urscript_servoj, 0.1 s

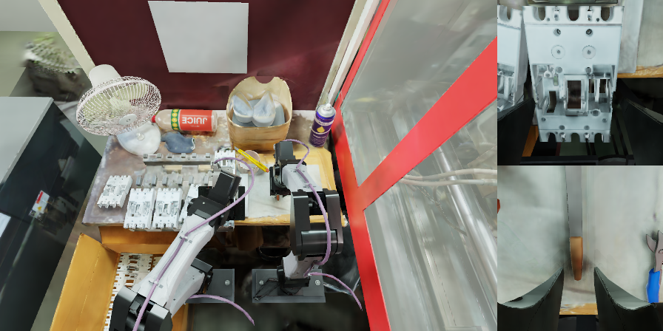R joints 3 96 54 -32 1 3, 301 -125 24, 26 0 -96, -1 -100 0, 31. L joints -25 58 41 -45 -11 -22, 205 69 105, 49 -2 -87, -1 -100 2, 87. Camera -81 9 921, 49 -2 -87, 0 -100 2
servoj([0.0525, 1.6832, 0.9446, -0.5661, 0.0118, 0.0580]) # right
rq_move(165) # right
servoj([-0.4282, 1.0140, 0.7189, -0.7930, -0.1840, -0.3772]) # left
rq_move(0) # left

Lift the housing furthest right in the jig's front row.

servoj([0.0580, 1.6431, 0.8734, -0.4748, 0.0174, 0.0601]) # right
rq_move(166) # right
servoj([-0.4226, 1.0228, 0.6705, -0.7500, -0.1825, -0.3734]) # left
